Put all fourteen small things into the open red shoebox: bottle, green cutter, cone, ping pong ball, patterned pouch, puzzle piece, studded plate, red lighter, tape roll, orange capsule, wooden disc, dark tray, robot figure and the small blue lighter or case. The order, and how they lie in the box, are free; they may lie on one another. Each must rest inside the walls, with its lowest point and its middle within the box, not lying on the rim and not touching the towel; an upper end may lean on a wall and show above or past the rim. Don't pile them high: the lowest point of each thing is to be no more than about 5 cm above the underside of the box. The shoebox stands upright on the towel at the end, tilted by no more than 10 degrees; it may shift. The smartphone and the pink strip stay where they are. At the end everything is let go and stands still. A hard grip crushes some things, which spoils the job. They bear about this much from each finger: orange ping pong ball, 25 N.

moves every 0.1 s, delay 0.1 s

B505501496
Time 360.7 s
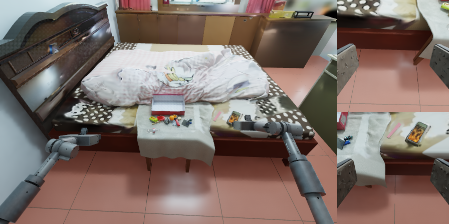C541 R604668416500568573600501499078e609628271 L393676398502569572600498499078e387630253 E500541

R499497502 L502499501 B510502491
R499497502 L501499501 B515503486
R500498502 L501499500 B518504485
R500498502 B518505483
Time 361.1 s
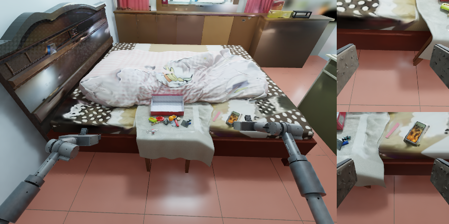C541 R604667412502568573600501497078e606627266 L393676399503569572600498497078e384629253 E500541

R499498502 B518505482
B518505482
B518504482
B518504482
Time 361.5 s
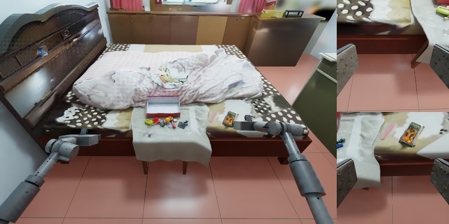C541 R603667411500568573600501500078e608627265 L392676392501569572600498500078e387629246 E500541

B518504482
B518505483
B518505483
B518505482
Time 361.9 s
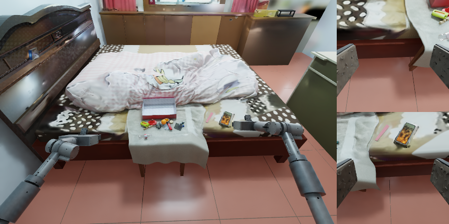C541 R604665412502568573600501497078e605626266 L392674399503569572600498497078e383627253 E500541

B518505482
B518504482
B518504482
B518504482
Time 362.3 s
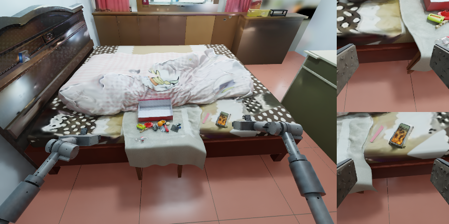C541 R602667413502568573600501497078e603628267 L391676400503569572600498497078e381629254 E500541

B518505483
B518505482
B518505482
B518504482
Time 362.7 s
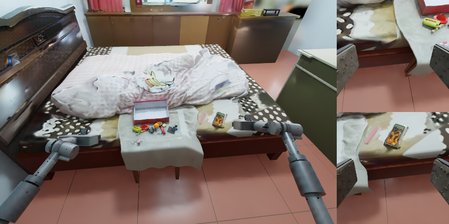C541 R600668416501568573600501498078e604629270 L389677400502569572600498499078e382630254 E500541

B518504482
B518504482
B518505482
B518505482
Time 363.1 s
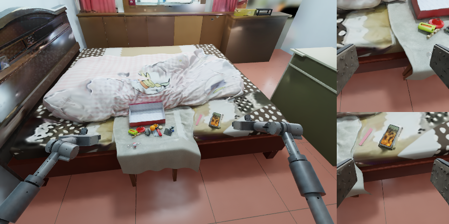C541 R607665415501568573600501497078e609625269 L395674400503569572600498497078e387627254 E500541

B518505482
B518505482
B518505483
B518505483
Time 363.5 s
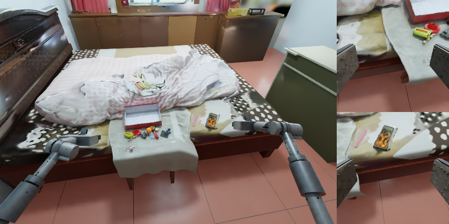C542 R601670412501568573600501497078e603631266 L389679398503569572600498497078e381632252 E500541

B518504482
B518504482
B518504482
B518504482
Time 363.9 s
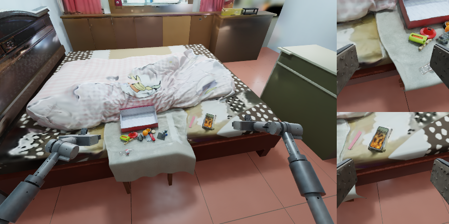C541 R604665409502568573600501497078e606626263 L393674395503569572600498497078e384627249 E500541

B519504482
B519504483
B519504483
B518504482
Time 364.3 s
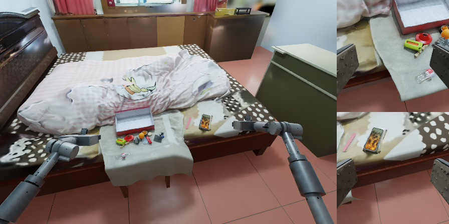C541 R608667414502568573600501497078e610628268 L397677400503569572600498497078e388630254 E500541

B518504482
B518503482
B518503482
B518503482
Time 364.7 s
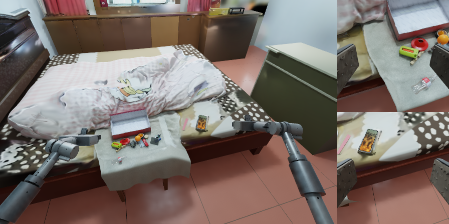C541 R602665411502568573600501497078e604626265 L391674398503569572600498497078e382627252 E500541

B518503482
B518504483
B519504482
B519504482
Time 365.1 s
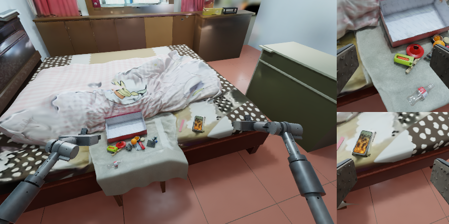C541 R604665415502568573600501497078e606625269 L393674401503569572600498497078e384627255 E500541

B519504482
B518503482
B518503483
B518503483
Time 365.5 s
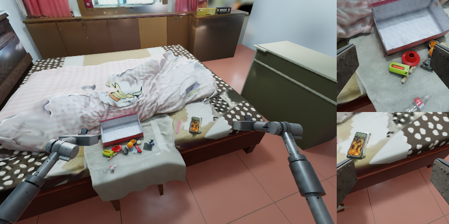C541 R605666413502568573600501497078e607626267 L394675399503569572600498497078e385628254 E500541

B518504482
B519504482
B518504482
B519503482
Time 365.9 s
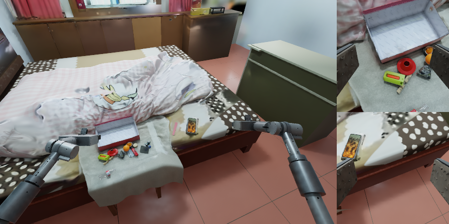C541 R605664414501568573600501498078e608625268 L394673399503569572600498498078e386626253 E500541

B518503482
B518503482
B518504483
B518504483
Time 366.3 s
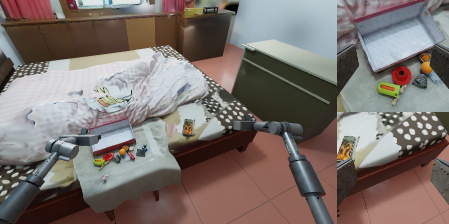C541 R606669411502568573600501497078e608629265 L395678398503569572600498497078e386631252 E500541

B519504483
B519504482
B519503482
B519503482
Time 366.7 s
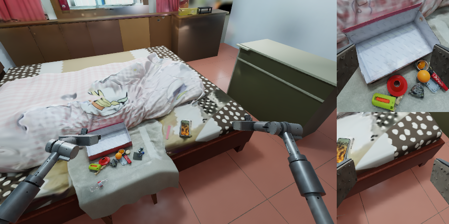C541 R607671411501568573600501498078e610632265 L396680395503569572600498498078e389633249 E500541

B518503482
B518504482
B518504482
B518504482
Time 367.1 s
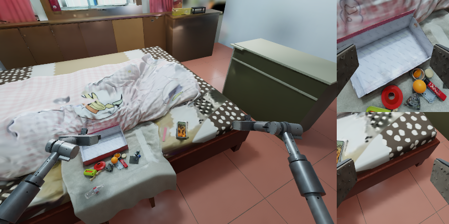C541 R607667409501568573600501497078e609628263 L395676395503569572600498497078e387629249 E500541

B518504482
B518504483
B518504483
B519504482
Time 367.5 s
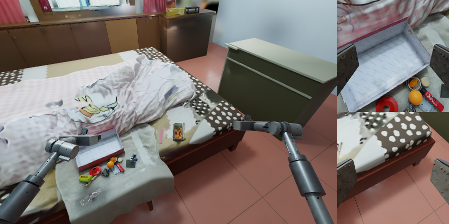C541 R606669411502568573600501496078e607629265 L395678399504569572600498496078e385631254 E500541

B519504482
B519503482
B519503482
B518503482
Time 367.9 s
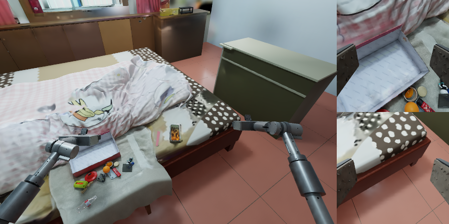C540 R607660415502568573600501497078e609621269 L396670401503569572600498497078e388623255 E500541

B518504482
B518504482
B518504483
B518504483
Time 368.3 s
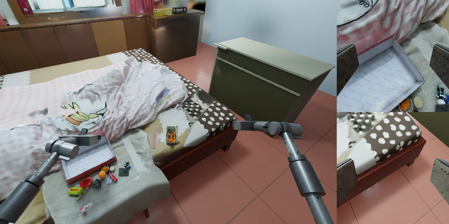C541 R606667413502568573600501497078e608627267 L395676400503569572600498497078e386629254 E500541

B518504483
B518504483
B519504482
B519504482
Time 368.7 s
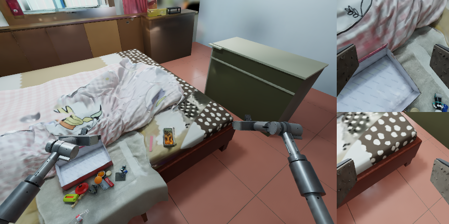C541 R605667412502568573600501496078e606628266 L393677400504569572600498496078e384630254 E500541

B519504482
B518504482
B518504482
B518504482
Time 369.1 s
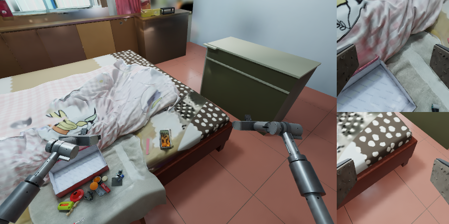C541 R605667413502568573600501497078e607628267 L394677399503569572600498497078e385630254 E500541

B518504482
B514503487
B509502492
hold
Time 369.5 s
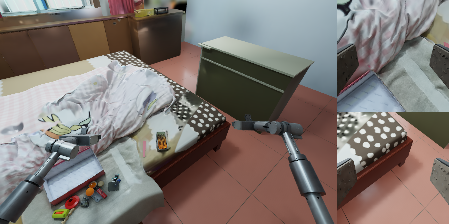C541 R605668412502568573600501497078e607629266 L393677399503569572600498497078e385630252 E500541

hold
hold
hold
E709560
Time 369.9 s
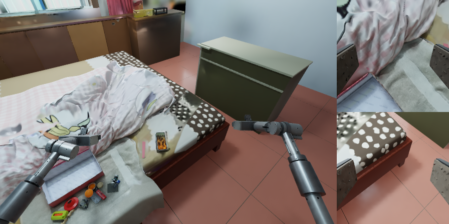C541 R604668412501568573600501497078e607629266 L393677398503569572600498497078e385630252 E505543

E709560
E665523
E595501
E526500
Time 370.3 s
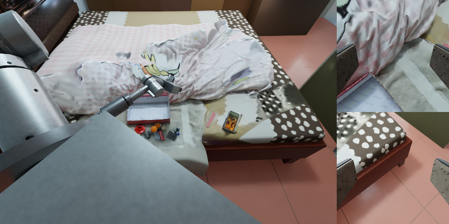C553 R689661322543568560581501441078e607622201 L507671431544569558581498441078e417624316 E537553

hold
hold
L498504489498499502500
L497508477495499504500
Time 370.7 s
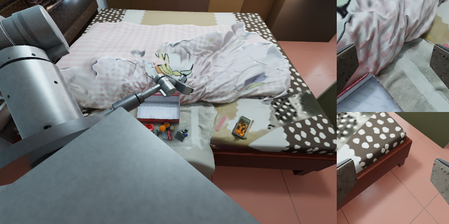C553 R696661304548568555575501434078e603622191 L525671429548570553575499434078e425624322 E542553

L494515459488498509500
L491520447484496513500
L492520443481496515500
L492520442478496517500
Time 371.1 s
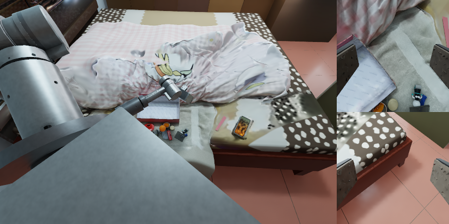C553 R696661304548568555575501434078e603622191 L521678410534585540578498438078e430624318 E542553

L493519442478495517500
L493520443479496517500
L494527446481497515500e521498509
L496532451484497513500e515498507
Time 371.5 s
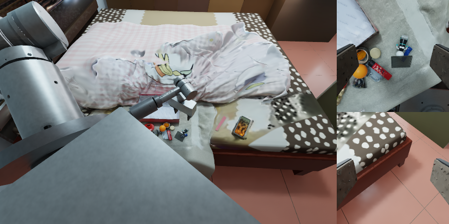C553 R696661304548568555575501434078e603622191 L519688385509599511583498444078e441624320 E542553

L496531469492498507500
L499527484498499501500
L500521493
L498517497e495499506
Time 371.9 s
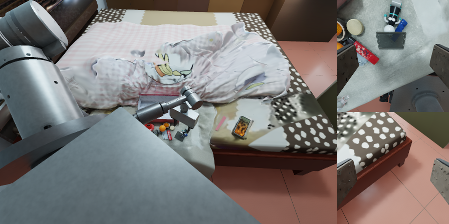C553 R696661304548568555575501434078e603622191 L518700374501600500584499446078e444624320 E542553

L499508500e496499508
L499502501
hold
hold
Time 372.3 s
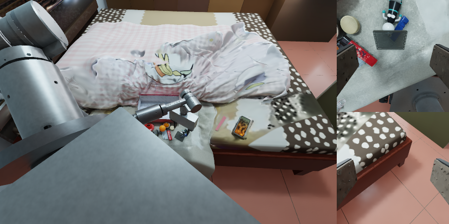C553 R696661304548568555575501434078e603622191 L518703373501600500584499446078e442624321 E542553

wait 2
L497510499500500501493
L493520497499501501493
L494532498
L498539500
L499532500
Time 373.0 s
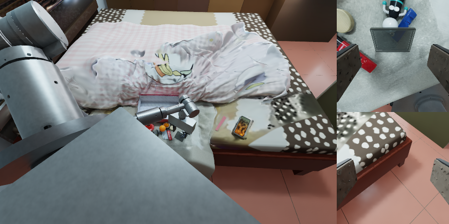C553 R696661304548568555575501434078e603622191 L515714372499600499584500446072e442624321 E542553

L499524499
L500517500e499499508
L500512500e498499509
L499506500500500500481
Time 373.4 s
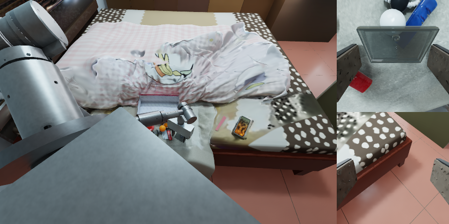C553 R696661304548568555575501434078e603622191 L515724372499600498584500446072e442624323 E542553

L500502500500500500481
L500500500500500500493
L500500500500500500494
L500500500500500500494
L500500500500500500504
L500487500
L500475501
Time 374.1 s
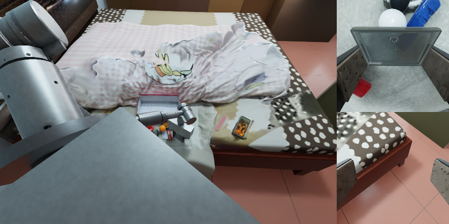C553 R696661304548568555575501434078e603622191 L515723372500600498584499446059e442624324 E542553

L496463510501500500500
L490455518502501500500
L479469536504503500500
L471487550505503500500
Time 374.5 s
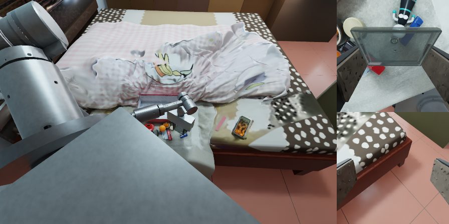C553 R696661304548568555575501434078e603622191 L512707380500600502582501443059e437624327 E542553

L467493555505503500500
L469492555505503500500
L469492554505503500500
L469492555505503500500
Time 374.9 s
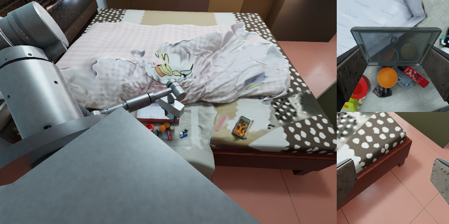C553 R696661304548568555575501434078e603622191 L500704400500600508580505440059e431622335 E542553

L473509548504503501500
L478525542503502500500
L490530525
L498532511
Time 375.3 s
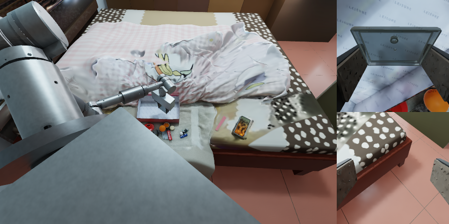C553 R696661304548568555575501434078e603622191 L488711418500599513578508438059e427619342 E542553

L502525504
L501515502
L500507501
hold
